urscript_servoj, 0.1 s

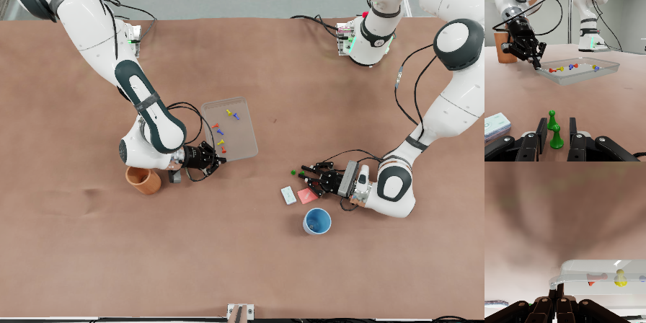R joints 29 41 3 -106 77 135 46, 488 -58 31, -16 73 -67, -98 -21 0, 4. L joints 23 70 -36 -87 -36 107 137, 530 230 19, -41 -89 -18, -91 42 0, 30. Camera 866 32 1037, -35 -2 -94, 0 100 -2
servoj([0.5097, 0.7113, 0.0440, -1.8499, 1.3441, 2.3544, 0.7972]) # right
rq_move(243) # right
servoj([0.3957, 1.2303, -0.6218, -1.5167, -0.6245, 1.8724, 2.3908]) # left
rq_move(171) # left

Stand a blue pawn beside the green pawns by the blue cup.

rq_move(255) # right
servoj([0.4203, 1.1390, -0.6443, -1.6004, -0.6460, 1.8896, 2.3737]) # left
rq_move(169) # left
